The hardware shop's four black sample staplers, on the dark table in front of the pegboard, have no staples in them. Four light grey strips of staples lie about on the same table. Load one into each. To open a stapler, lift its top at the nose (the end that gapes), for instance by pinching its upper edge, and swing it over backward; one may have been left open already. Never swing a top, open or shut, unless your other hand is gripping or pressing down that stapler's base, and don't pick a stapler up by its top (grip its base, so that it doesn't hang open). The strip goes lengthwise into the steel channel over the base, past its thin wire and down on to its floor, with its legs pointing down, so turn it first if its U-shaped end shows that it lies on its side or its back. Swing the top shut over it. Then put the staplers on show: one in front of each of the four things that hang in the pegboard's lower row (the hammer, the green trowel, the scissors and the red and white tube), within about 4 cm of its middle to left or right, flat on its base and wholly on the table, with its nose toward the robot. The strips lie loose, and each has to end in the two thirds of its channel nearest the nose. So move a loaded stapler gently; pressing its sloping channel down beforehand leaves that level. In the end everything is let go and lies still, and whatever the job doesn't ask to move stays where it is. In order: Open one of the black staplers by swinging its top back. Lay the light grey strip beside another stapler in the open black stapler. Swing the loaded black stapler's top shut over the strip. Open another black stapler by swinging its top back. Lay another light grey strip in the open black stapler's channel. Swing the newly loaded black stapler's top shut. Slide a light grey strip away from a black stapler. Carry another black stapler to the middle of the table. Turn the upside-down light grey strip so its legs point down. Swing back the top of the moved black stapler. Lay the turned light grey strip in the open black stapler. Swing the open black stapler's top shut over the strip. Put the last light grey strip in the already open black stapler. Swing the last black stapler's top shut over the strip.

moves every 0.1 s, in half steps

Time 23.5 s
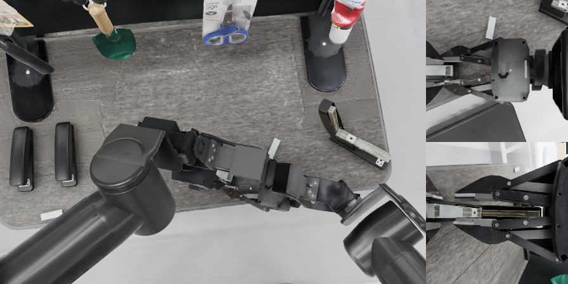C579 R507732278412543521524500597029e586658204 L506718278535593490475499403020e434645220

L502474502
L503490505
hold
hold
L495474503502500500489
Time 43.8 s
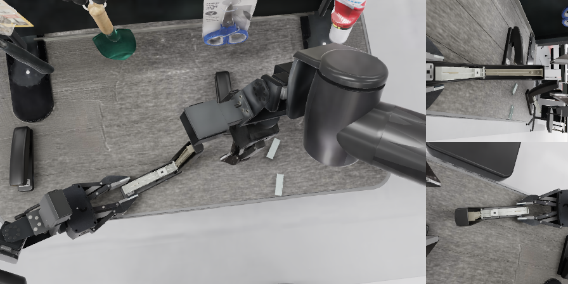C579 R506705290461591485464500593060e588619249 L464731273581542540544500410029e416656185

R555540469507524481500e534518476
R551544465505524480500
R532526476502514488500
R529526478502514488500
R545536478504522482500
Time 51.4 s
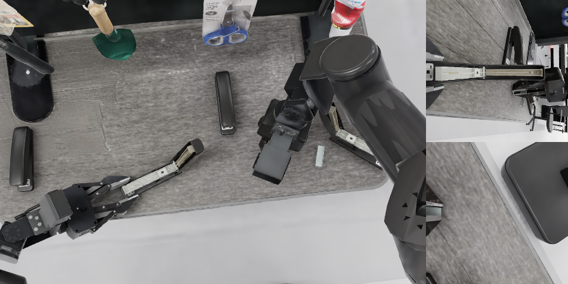C579 R531733291489596476410500543011e562629248 L464731273581542540544500410029e416656185

R502502498
R500480498
R501456496
R491418495500504502490e616434524
R483394504500508502490
R471388502501508504490
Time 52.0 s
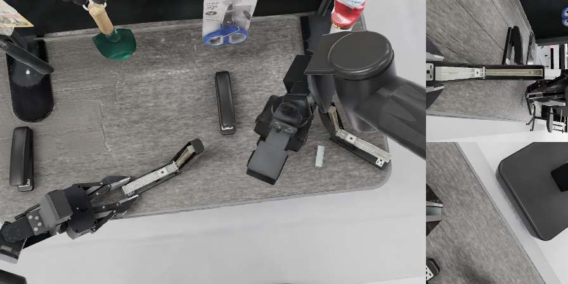C579 R528719288489596475411502546011e580619252 L464731273581542540544500410029e416656185

R469388502501508504490
R448402493499514504490
R427420490500520502490
R420454481500520502490
R424478484499518504490e484514502
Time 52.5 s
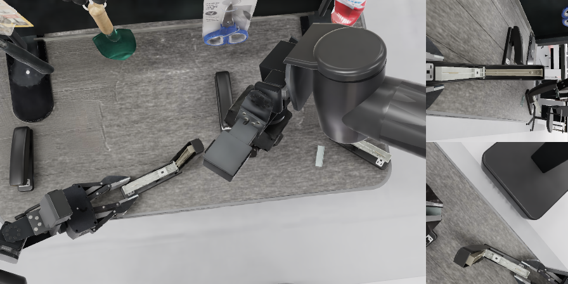C579 R515701286484596477420501559011e586610253 L464731273581542540544500410029e416656185

R426490480497518504490e476522499
R425496476497520504490
R421498475497518504490
R422498477497518504490
R422498477497518504490
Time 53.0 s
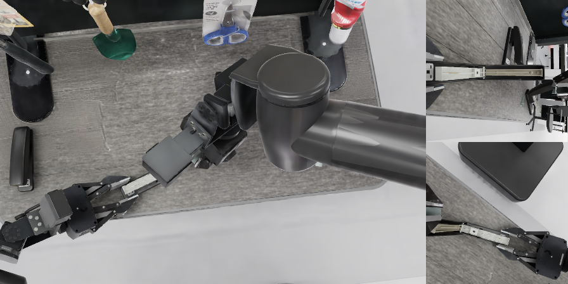C579 R495700282478595479434501575011e577615254 L464731273581542540544500410029e416656185

R423496475497518504490
R423496475499518504490
R424508478499518504490
R426522478497518504490
R432528479497518504490
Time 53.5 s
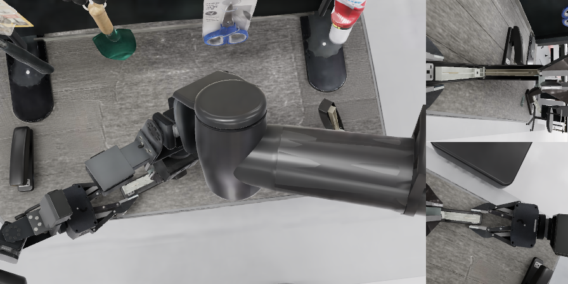C579 R477703277472594483448500586011e565620253 L464731273581542540544500410029e416656185

R446542483497514504490e452542479
R459550486498508502490
R472550486498508502490
R479534491
R487530494500504500490
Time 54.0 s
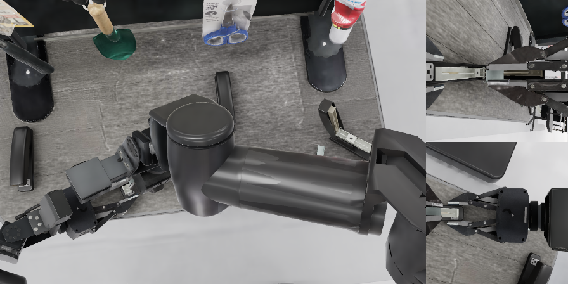C579 R470713274469594484454500589011e557628249 L464731273581542540544500410029e416656185

R490526499
R492524497
R494518499
R498514502
R498514502
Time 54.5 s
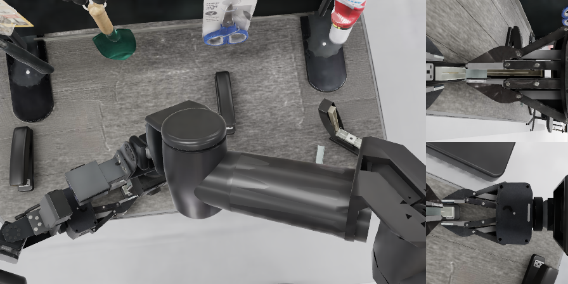C579 R468718274469594484456500590011e553630247 L464731273581542540544500410029e416656185

R500514502
R500514500
R500514502
R500508502
hold
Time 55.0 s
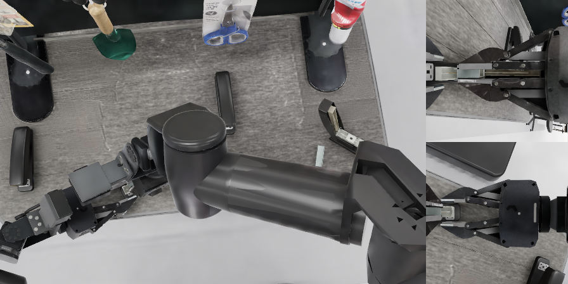C579 R468721274469594484456500590011e552631246 L464731273581542540544500410029e416656185

hold
hold
R496504501500502502490
R494510499
R496510497
R496508497
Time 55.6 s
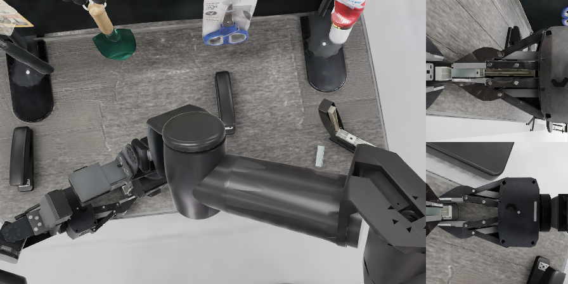C579 R467723274468594485456500590011e551632245 L464731273581542540544500410029e416656185

R498508500
R498506500
hold
hold
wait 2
R500500500500500500514
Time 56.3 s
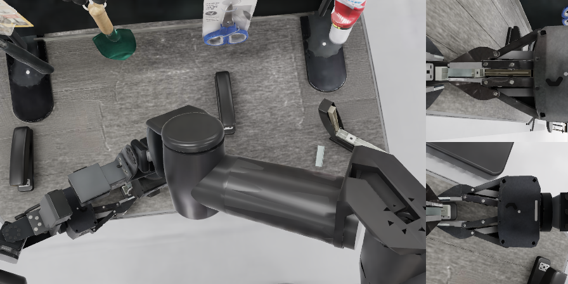C579 R467724274468594485456500590012e551632245 L464731273581542540544500410029e416656185

R500500500500500500509
R500500500500500500507
hold
hold
hold
R500484500
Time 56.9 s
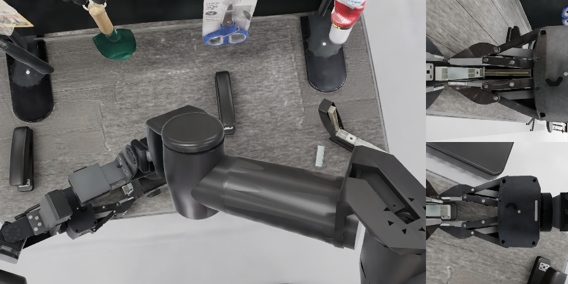C579 R467724274469594485456500590020e551632245 L464731273581542540544500410029e416656185

R500470500
R500460502
R501458504
R501474504
R501488504
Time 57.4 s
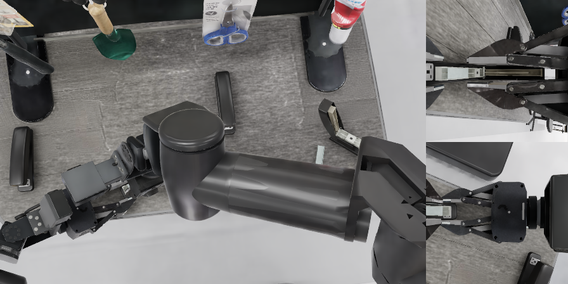C579 R467717274468594485456500590020e554630247 L464731273581542540544500410029e416656185

hold
hold
hold
R506474503500500498489
R511452506500500498489
R520422517502500498493
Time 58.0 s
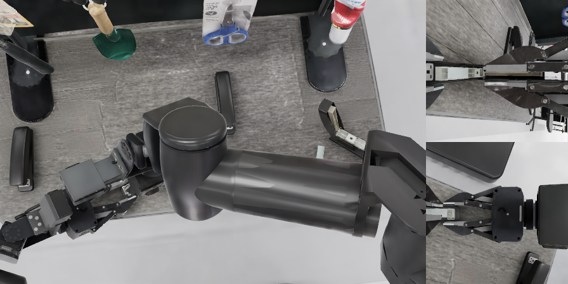C579 R469710274470594484456501590010e557627249 L464731273581542540544500410029e416656185

R531404522
R544424532505500497500
R558454536507500495500
R562474535505500493500
R564484535505500493500
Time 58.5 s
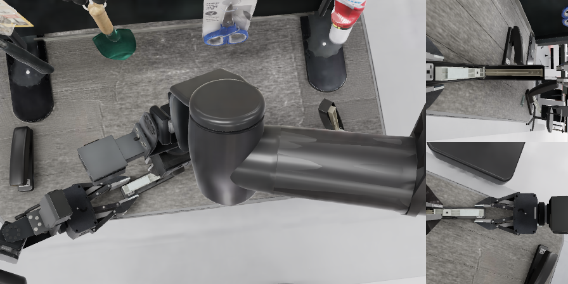C579 R481697281474596487456500590009e567619254 L464731273581542540544500410029e416656185

R566494537505500493500
R568500535503500490500
R568504535505500491500
R568506535505500493500
R566508531503500492500
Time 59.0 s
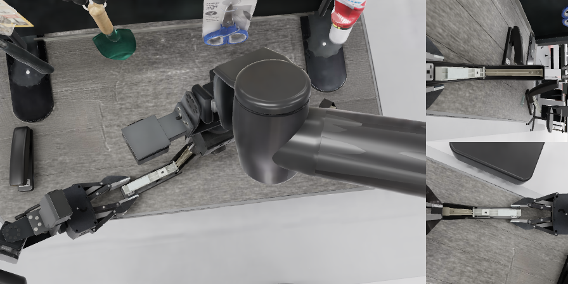C579 R497697289481598490456500590009e576615254 L464731273581542540544500410029e416656185

R555530528503502492500
R543552524503502494500e510526489
R534560515e504532486
R520562501
R510562501
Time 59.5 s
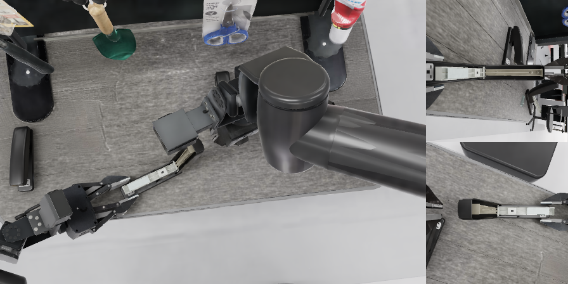C579 R506709294484598492456500590009e577619252 L464731273581542540544500410029e416656185

R485534488
R468502480
R447478475
R437468471499498506500
R447472477499498506500
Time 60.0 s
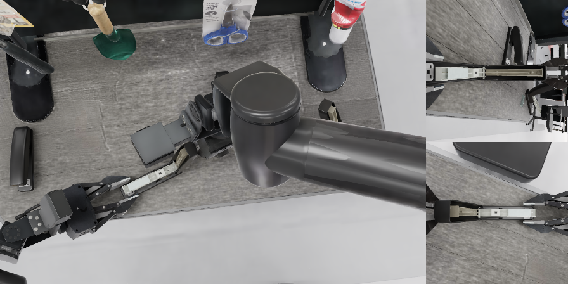C579 R497708288483598491457501590009e572621252 L464731273581542540544500410029e416656185

R447484477499498506500
R436492469497498506500
R436496467497498506500
R440510470497500506500
R440522470497500506500
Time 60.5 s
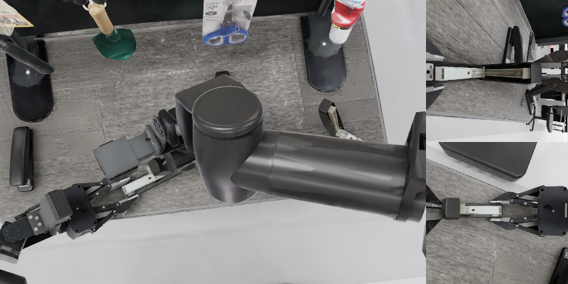C579 R483708282478597490456500590009e564623252 L464731273581542540544500410029e416656185

R446524468495500505500
R448532469495500505500
R449544473497500506500
R465534477
R478526485498500502500
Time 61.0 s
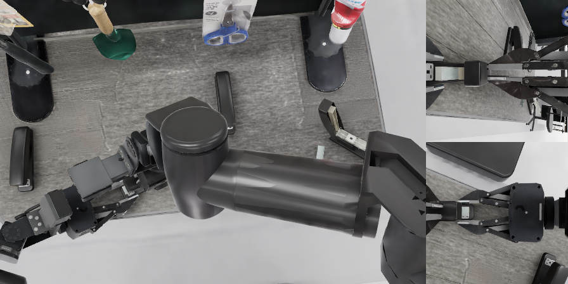C579 R472715276475596487456500590009e555629248 L464731273581542540544500410029e416656185

R481528491497500504500
R482534487e481526479
R484536488497500504500
R491504489
R506470501
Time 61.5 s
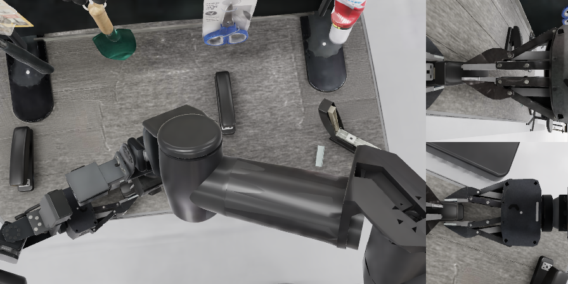C579 R469720275472595486456501590009e552632245 L464731273581542540544500410029e416656185

R513452508
R515450512
R509470507
R501490504
hold
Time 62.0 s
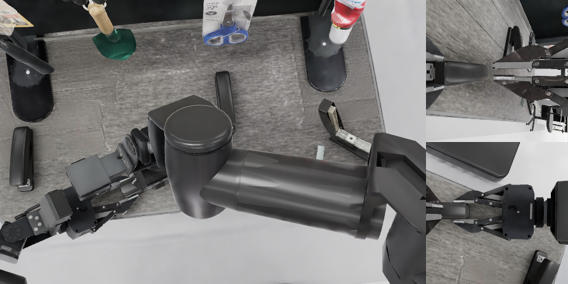C579 R471712276472595486456500590009e557629248 L464731273581542540544500410029e416656185

hold
R512502502500510500525 L500482502500496500490
R524504503500518502525 L501466506500490500490
R538508503497526504517 L500472516502478498490
R546510504497534506500 L501488522502470498490
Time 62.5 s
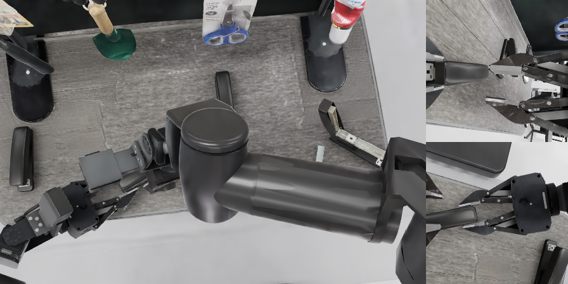C579 R476713277469594491470500595033e563632246 L464727275576543550555501416029e414656179

R550510503497536506500 L505496521500466498490
R550512501497536506500 L507494523500464498490
R550512501497536506500 L509496523500466498490
R553512499497536506500 L507496525500466498490
R552512501499536506500 L506494527500464498490
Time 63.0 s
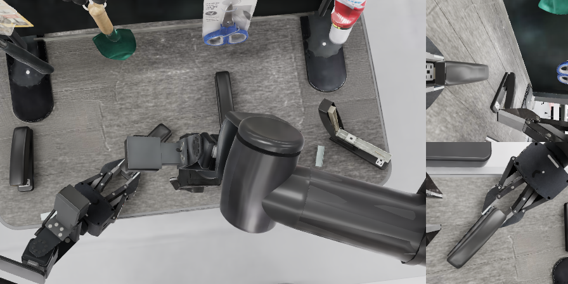C579 R489714280463593502503499600034e575639239 L465728282555543571579501438029e418658173

R550514501499538506500 L507494525500464498490
R551514499497538506500 L507496525501466496490
R551514497497536506500 L507496525503466496490
R551514499499536506500 L504496527502464498490
R551514497499536506500 L507496525500464498490
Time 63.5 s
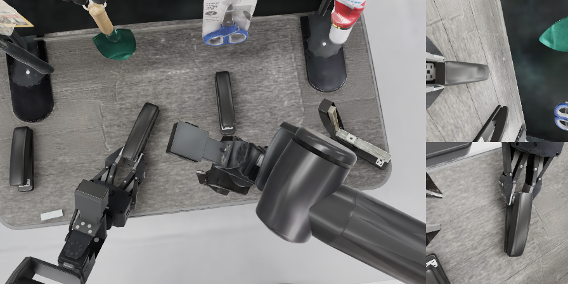C579 R502717282461591516536499593034e583648227 L466728289529543586595500467029e428662170

R551514497499536506500 L506496527500466498490
R551514499499538506500 L504496527502466498490
R551516497499538506500 L502498527500464500490
R547514496501536506500 L502496529500464500490
R545514494501536506500 L504494531502468498490e534504533
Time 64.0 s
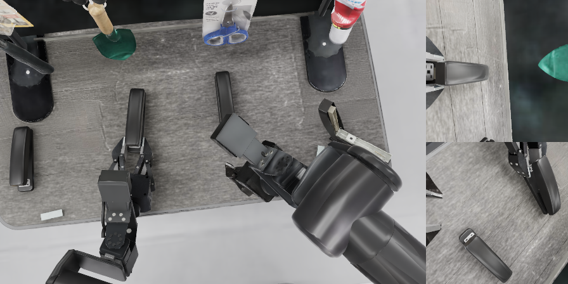C579 R515719284465588531565499576034e585656212 L466728295501543590600500499029e441665173

R545514494501538506500 L502500527502470498490e523500539
R545514494501538504500 L504512519502484500490
R545514496501536504500e491516444 L508522513502494500490
R547512498501536504500e493514449 L499516506500496500518
R552512501501536504500 L497502504500498500518e479496517
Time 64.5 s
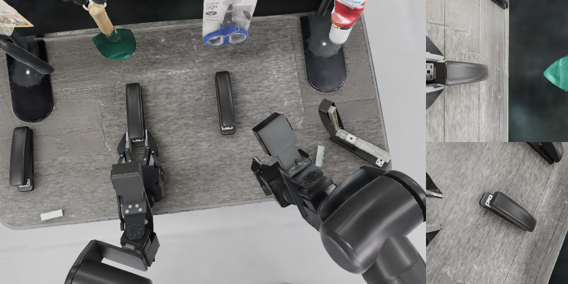C579 R528721285475586544586499551034e583661197 L467731298490542590599499511035e445665179

R546512500503536505500 L496500501500500500515e470496516
R547512498503538505500 L497498504
R545512498503538505500
R546512500504538503500e487504462
R546512500504538503500e492502469 Le480496513
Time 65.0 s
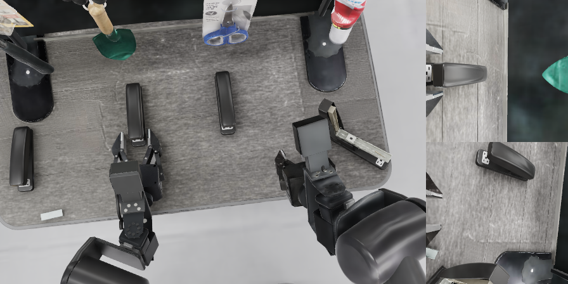C579 R540723287489583555598500519034e577663186 L467731298490542590599499511045e442665181

R550514501502534500500 Le478494515
R531512496500520502500
R521510497502516502500
R524508499502520500500e509498491
R523510495500518500500e517498494
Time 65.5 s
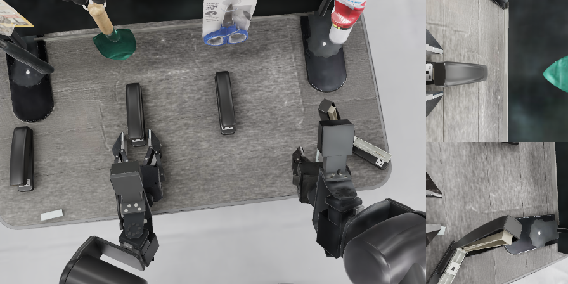C579 R548724288500582558600501499034e576663182 L467731298491542590599500510045e440664182

R526508500500512498500 Le482494514
R516506498500510498500 Le480494515
R512506498500510500500
R512506498500510500500e526496502
R516506498502512500500e534494505
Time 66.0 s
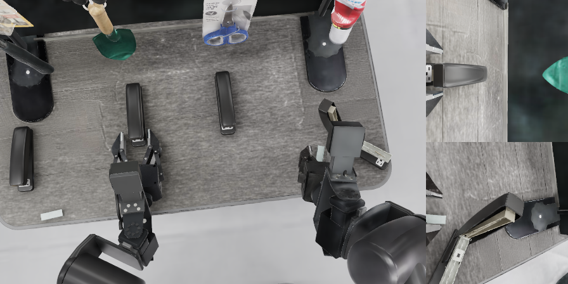C579 R551725288505581558599502490034e577663182 L467731298491542590599500510045e438663184

R522506501503508496500
R512506498
R505506497 Le489496509
R502504498 Le491496509
hold
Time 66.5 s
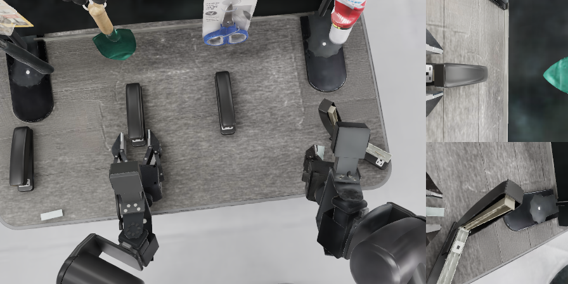C579 R554725288508581559599500486034e579663182 L467731298491542590599500511045e436663184

hold
hold
R503516505498506500492 L503494480
R505532511498510500492 L505484460
R499534510500506502492 L508474445
R495530505e520496517 L510466441
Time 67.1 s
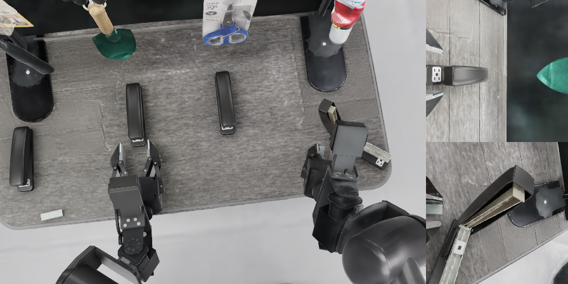C579 R554731289510581558598501482025e578663183 L467726291490541590599500511045e431663179

R498516502500502500474e530494516 L509458451
R506506501501500496476 L510456459
R502502502500498498487 L482474469500500500511
R500502500498500500489 L459496472498502500511
R493492495498500500489e519494507 L437508473498502500507
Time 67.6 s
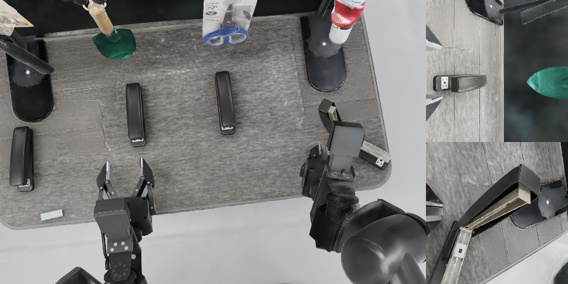C579 R554732290511581558598500482011e581662185 L464720283491542590599500510053e423660171

R487482490500498500489e524494503 L433504475
R485476494 L433506473
R466484483 L435504471
R444496468500496502490 L433504471
R432502463500494502490e495502489 L433506473
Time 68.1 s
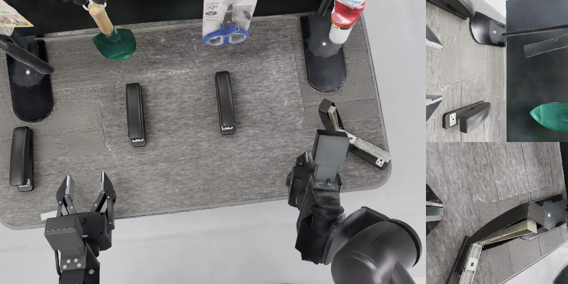C579 R546729285510581558599500483011e582662184 L445721277491542590600500510055e411654165

R444500468e501500496 L433506473
R453500473500494500490 L431506472500502500500
R457498478 L431506470
R472506486 L431508470
R485512492 L441508474
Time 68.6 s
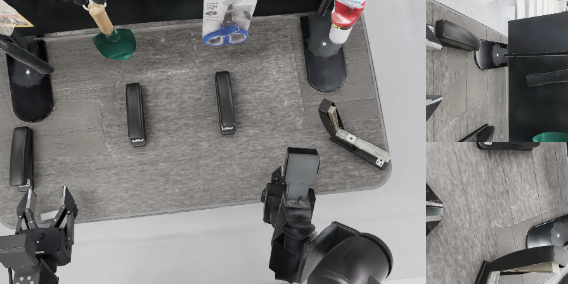C579 R536730279508581558599500486012e581662182 L430721271493541591600499508055e403648160

R496514497e514496514 L448506479e487484480
R494510497e518496517 L458506482e491488481
R502506502 L470506486498500500500
L475504489
L477502491
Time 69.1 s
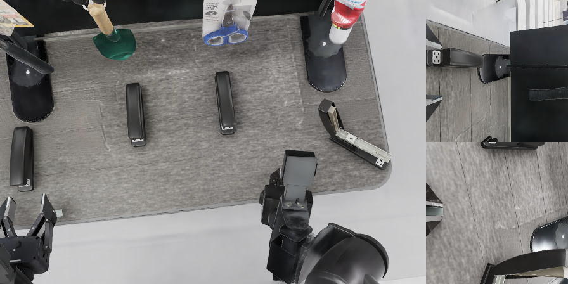C579 R536733279508581558599500486012e583662184 L420722268493542591600500508055e401645157

L481504489
Re514496514 L483504490
Re516496514 L485504492
L483504494
L485502492
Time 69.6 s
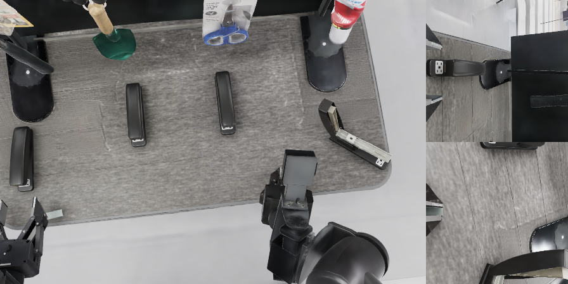C579 R536732279508581558599500486012e585661186 L417722266493542591600500508055e399644156

L489502492
L495502495
L498502498
L498502498
L498502498
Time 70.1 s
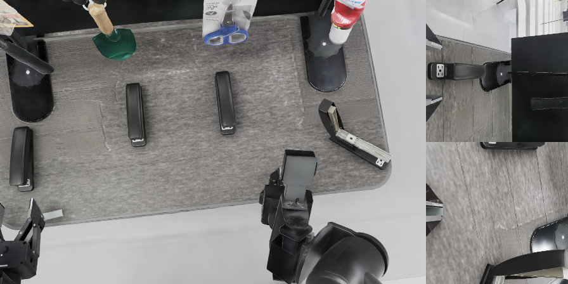C579 R536733279508581558599500486012e585661186 L416722266493542591600500508055e399644156

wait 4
R500500500500500500517 L498516512500502500491
R500500500500500500517 L497528524500502500491
R500482500498494500540 L497526534500500500489
R500466500496490499536 L499518534502500500494
R501466506500494500524 L501510524
